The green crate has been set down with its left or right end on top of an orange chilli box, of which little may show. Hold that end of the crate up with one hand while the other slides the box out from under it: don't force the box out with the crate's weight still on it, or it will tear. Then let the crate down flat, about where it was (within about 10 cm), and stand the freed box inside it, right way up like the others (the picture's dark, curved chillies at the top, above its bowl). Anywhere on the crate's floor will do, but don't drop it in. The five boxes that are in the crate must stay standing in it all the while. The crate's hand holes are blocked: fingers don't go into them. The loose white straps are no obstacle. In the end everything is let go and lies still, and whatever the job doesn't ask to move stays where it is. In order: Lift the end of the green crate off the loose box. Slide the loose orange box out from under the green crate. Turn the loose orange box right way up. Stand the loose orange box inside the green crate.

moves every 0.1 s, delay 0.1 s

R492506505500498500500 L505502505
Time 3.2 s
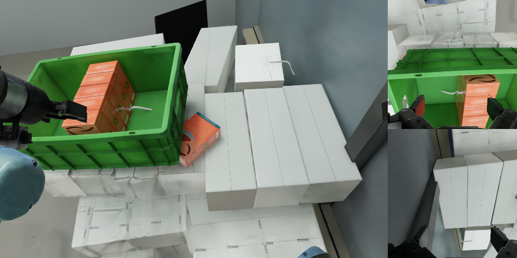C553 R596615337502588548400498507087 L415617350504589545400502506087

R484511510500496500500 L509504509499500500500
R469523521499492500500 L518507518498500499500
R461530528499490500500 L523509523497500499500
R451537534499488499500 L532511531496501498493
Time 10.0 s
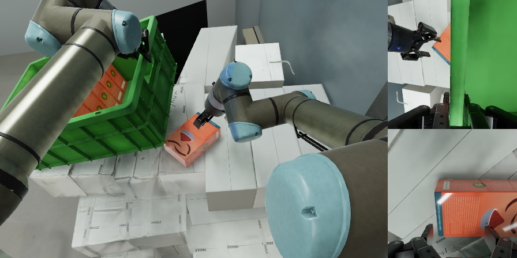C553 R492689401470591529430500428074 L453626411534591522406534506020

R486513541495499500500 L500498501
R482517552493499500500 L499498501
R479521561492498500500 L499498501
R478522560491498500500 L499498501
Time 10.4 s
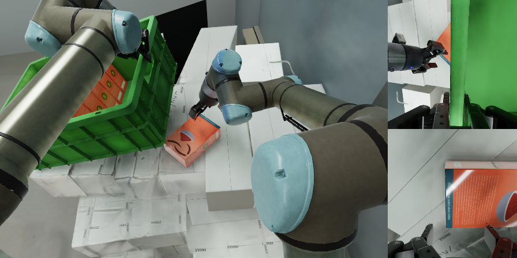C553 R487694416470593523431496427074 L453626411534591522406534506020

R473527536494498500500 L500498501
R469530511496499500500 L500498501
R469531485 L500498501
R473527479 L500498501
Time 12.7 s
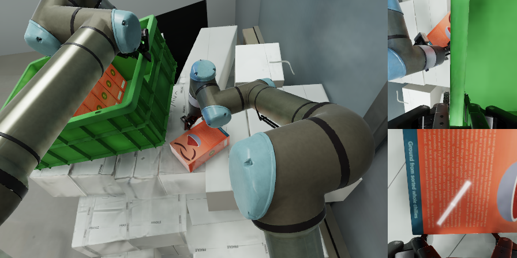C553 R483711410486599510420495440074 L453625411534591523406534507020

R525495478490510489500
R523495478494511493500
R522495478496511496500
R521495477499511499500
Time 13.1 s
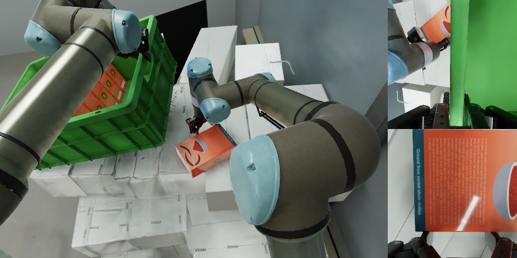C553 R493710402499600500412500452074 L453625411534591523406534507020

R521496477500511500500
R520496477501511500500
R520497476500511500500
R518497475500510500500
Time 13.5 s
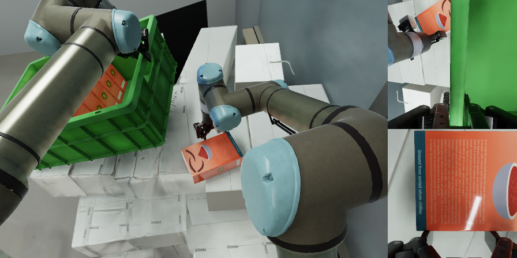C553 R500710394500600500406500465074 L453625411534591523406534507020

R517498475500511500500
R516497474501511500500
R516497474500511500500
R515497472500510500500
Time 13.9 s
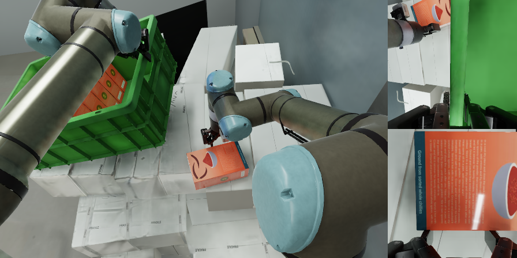C553 R507709385500600500403500478074 L453625411534591523406534507020

R514498473500510500500
R512498474500510500500
R510498476500510500500
R507498481500507500500
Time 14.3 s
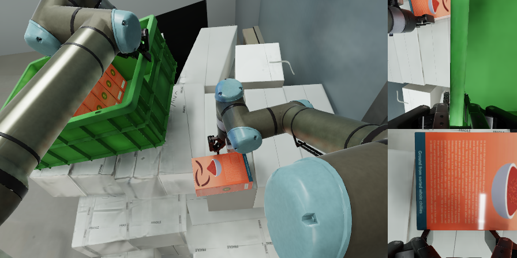C553 R512709375500600500400500490074 L453625411534591523406534507020

R505498485501505500500
R503498493
R501498497
hold
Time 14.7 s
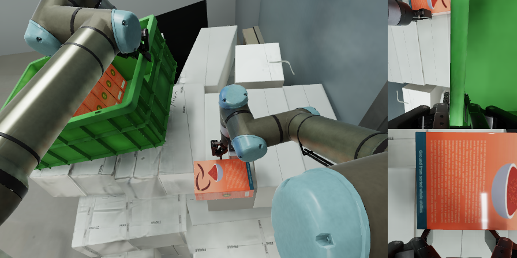C553 R514709371500600500400500496074 L453625411534591523406534507020

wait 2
R500488503502501500500 L504507499501500501490
R500477505504501500500 L509513498501500503490
R496468491510501500500 L517525498501500506490
R492468476515501500500 L520530498500500507490
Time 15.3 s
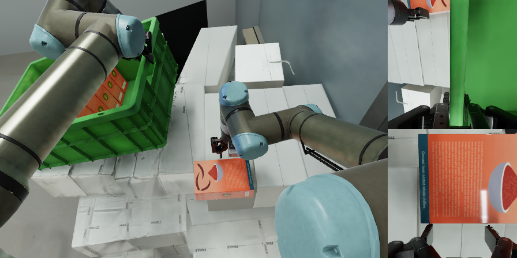C553 R514704372500600503400500497074 L455628411532592524405532507020

R486479451520500500500 L524538497501500508490
R483490439521500500500 L524541497501500509490
R481499428521500500500 L524544497501500509490
R482499429520500500500 L522543498500500509490
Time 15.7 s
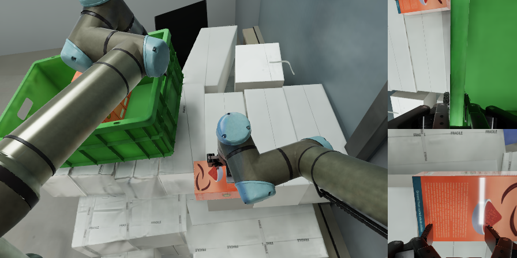C553 R510697354499596527400500498074 L463641410523594524403522507020

R485508440520500499500 L521544498500500509490
R487517452519500499500 L519544497501500510490
R493529475515500500500 L517542498501500509490
R496535489512500500500 L514539498501500508490
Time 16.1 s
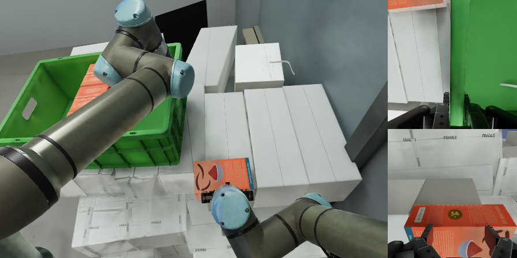C553 R506701334499587550400500498074 L470656410513596525401511507020

R500538501509500500500 L511533499500500506490
R499539502509500499500 L508529498500500506490
R501537503508500500500 L505521499500500504490
R500537503508499499500 L503517499500500504490
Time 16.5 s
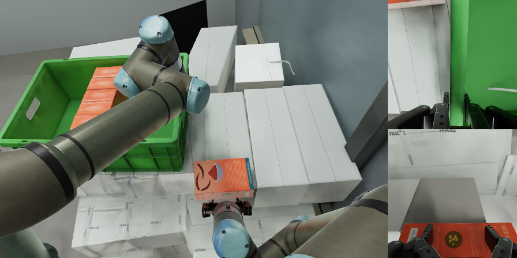C553 R505714334499580561400500498074 L475666410506597525400504507020

R500530502506499500500 L502512500
R500525502505499499500 L501510500
R500512501 L500507500500499501533
R500506500 L499506499500499501533
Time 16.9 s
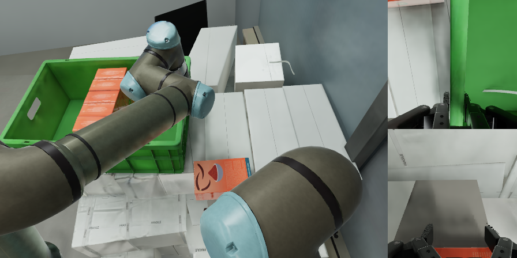C553 R505724335498575567400500498074 L476669410504597525400502507020

L498505499500500502533
L496506498499500502524
L496506498499500502511
L497506499
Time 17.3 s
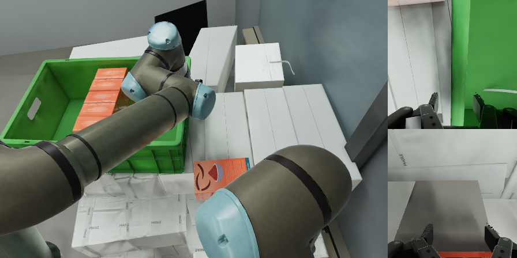C553 R505725335499574567400500498074 L476669410504596526400502507053

L497505499
L498503499
hold
hold
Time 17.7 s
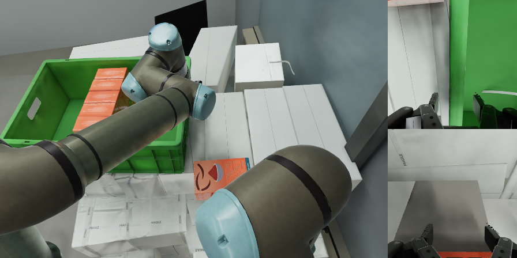C553 R505725335498574567400500497074 L476671409503597525400501507052

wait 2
R500500505 L500489497
R500500511 L499478495
R501497514499501500500 L498456489
R501495514497501500500 L496443484
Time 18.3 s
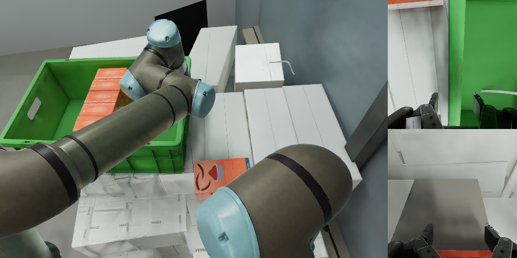C553 R505725337498574567400500497074 L475666408502597525400501507052

R501486509495501500500 L480439473502500499500
R500481505493500501500 L464446465504500499500
R500477503492500501500 L446458457505500499500
R501478504492500501500 L440465455505500499500
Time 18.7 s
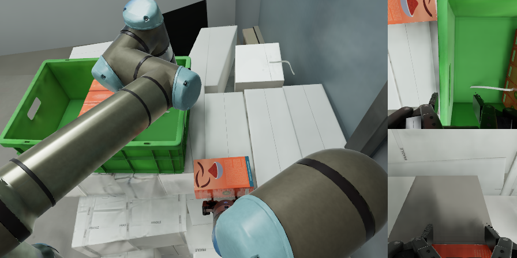C553 R505720339499579561400500498074 L467646398503596528400501507052

R501478506492500500500 L436471454505500499500
R501478506492500500500 L437471454506500499500
R500478509491500500500 L436470454506500500500
R501478510491501500500 L436470454506499500500
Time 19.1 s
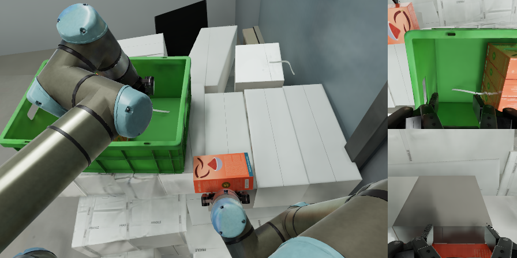C553 R505713341499585552400500497074 L445635380504594534400501507052

R501477513491501500500 L436470454505499499500
R501478513490501500500 L436471453505499499500
R501479516490500501500 L440472456505500499500
R501479518489500501500 L444474459505500499500
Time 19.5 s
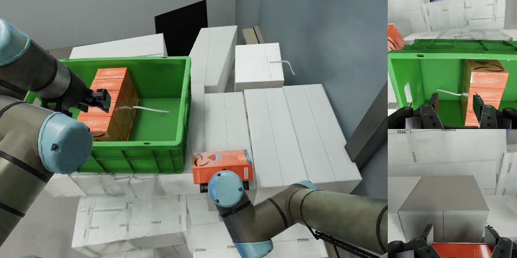C553 R505705345500591541400501498074 L423624362504591540400501506052

R501480522489500501500 L458480469504500499500
R501480524488500500500 L469486477
R501484523489500500500 L485494489
R501487522489500500500 L493497495
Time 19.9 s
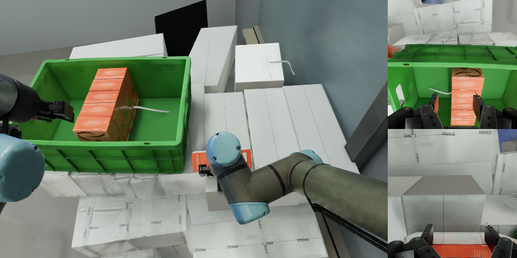C553 R505698353499596528400500498074 L409617351504589544400502506052

R501494513494500500500
R501497506
hold
hold
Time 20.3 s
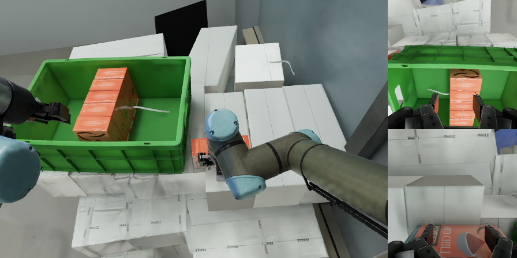C553 R505696357500598521400500497074 L408617350504590544400502506052

hold
hold
hold
hold
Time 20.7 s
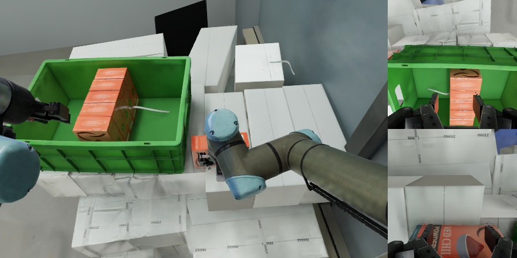C553 R505696357500598521400500497074 L408617350504589544400502506052

R501490503499495500500
R502479507498490499500
R503462516497478498511
R503454520497469497511
R503463522496460496513
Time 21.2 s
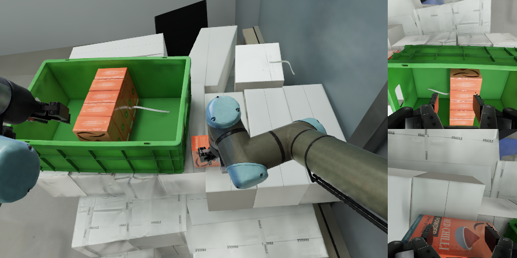C553 R505688360498598518402502480080 L408617350504589544400502506052

R503478520496457496500
R503494520495455495500
R503498519495455496500
R503502519495455495500
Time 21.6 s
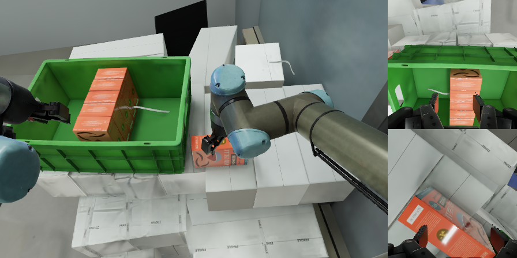C553 R506680367496599511427504432088 L408617350504589544400502506052

R503503518495455496500
R503504518496457496500
R504503517496458496500
R503503514497468497500
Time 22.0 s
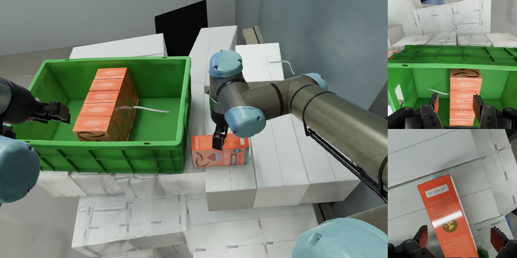C553 R506680373497600503474503403087 L408617350504589544400502506052

R503502511497475497500
R501502506498489499500
R501501503499495499500
hold
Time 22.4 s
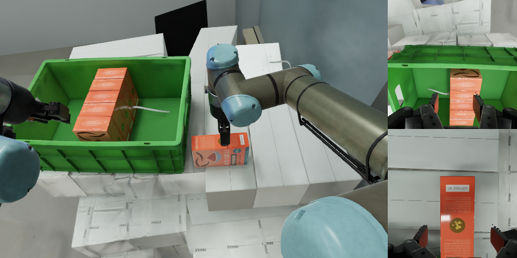C553 R507681377500600500502500400087 L408617350504589544400502506052

hold
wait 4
R500509500
R500517500
R500529500
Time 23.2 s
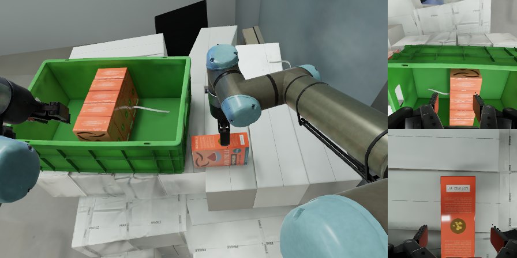C553 R507683377500600500502500400087 L408617350504589544400502506052

R500533500
R500532499500499500492
R500527499500499500492
R500515499500499500460
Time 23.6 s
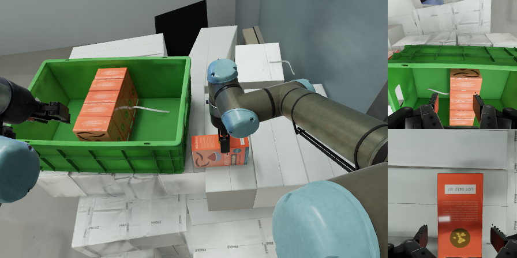C553 R507693377500600500502500400083 L408617350504589544400502506052

R500507499500500500460
R500500499500500500460
R500500499500500500460
R500500499500500500460
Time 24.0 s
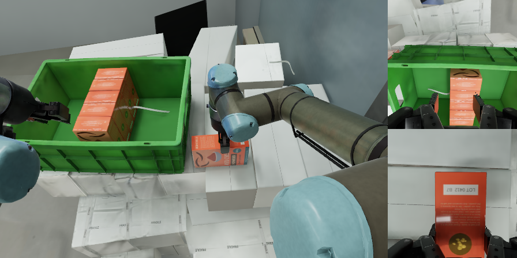C553 R507696377500600500502500400059 L408617350504589544400502506052

R500500499500500500460
R505492501500497500460
R510484502500494500490
R515484504500482500490
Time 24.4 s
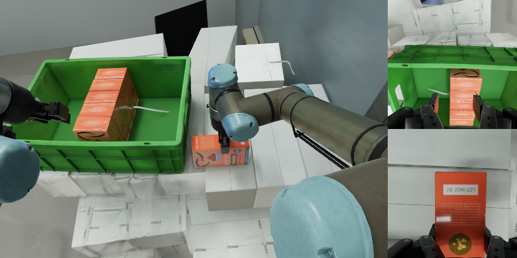C553 R508695377500600500504500400059 L408617350504589544400502506052

R516489505500472500490
R517496505500464500490
R517496505500464500490
R516497504501464501490
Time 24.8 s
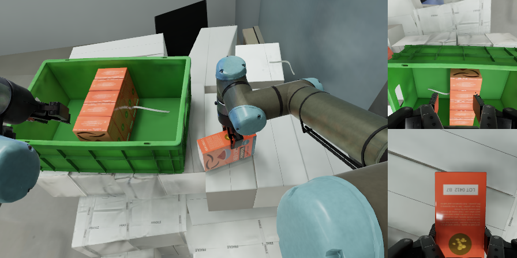C553 R513692378501600499538499407059 L408617350504589544400502506052

R516498504500464501490
R514502503500470500490
R512506503500476500490
R508511502501488500490
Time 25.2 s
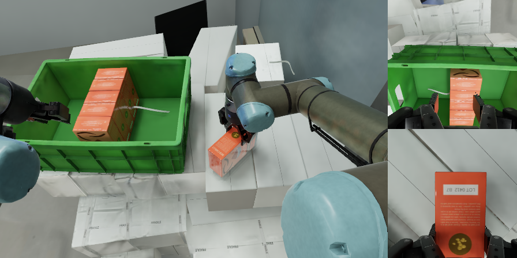C553 R518692380500600499572500431059 L408617350504589544400502506052

R505513501500495500490
R502509501500500500529
R501505500500500500529
R501500501501500500529
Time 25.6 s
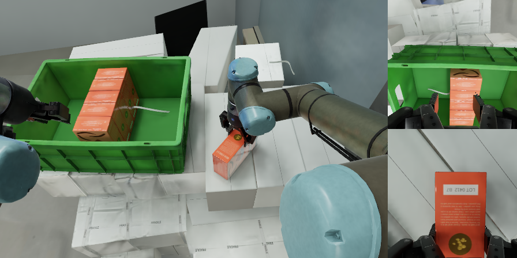C553 R520696381500600500577500436063 L408617350504589544400502506052

R501500499500500500521
R496499494504500496508
R491498489509500492500
R480496478518500484500
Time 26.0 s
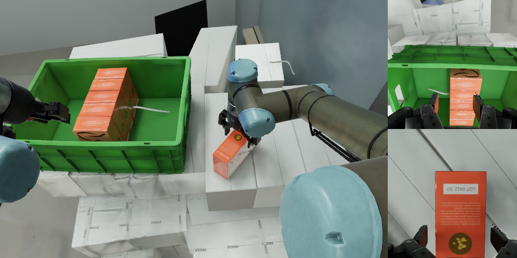C553 R519696380502600503577500436087 L408617350504589544400502506052

R475495472523500480500
R470494466527500476500
R471494467527500476500
R476495473522500481500
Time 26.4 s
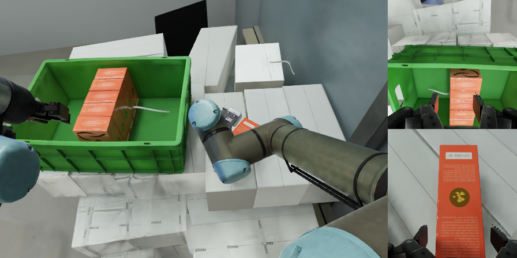C553 R511694369526591531577500436087 L408617350504589544400502506052

R482498480516500486500
R492499490507500493500
R496500495503500497500
hold
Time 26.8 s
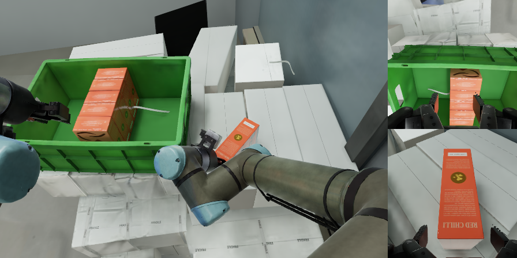C553 R505693363539579547577500436087 L408617350504589544400502506052

hold
hold
hold
R501508500
R500516500
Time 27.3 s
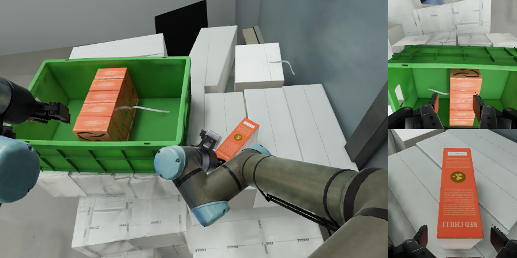C553 R505693363539579547577500436087 L408617350504589544400502506052

R500528499
R500533499
R500532499500500499491
R500527499500500499491
